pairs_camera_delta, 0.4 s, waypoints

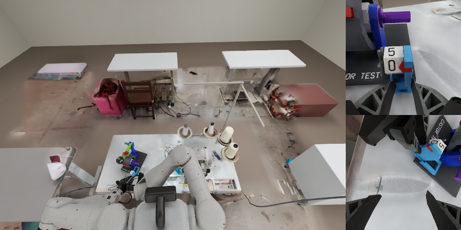R -232 490 1062, -24 23 94, -22 -96 18, 62. L -326 494 1148, 31 -28 91, 94 24 -25, 23. Camera 1216, -2 -66 -75

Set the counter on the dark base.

R: position x=+0 y=+0 z=+0 rotation rx=-0.1 ry=+0.0 rz=+0.0 grip=-1 | L: position x=+2 y=-5 z=+4 rotation rx=+0.1 ry=+0.0 rz=+0.2 grip=-14
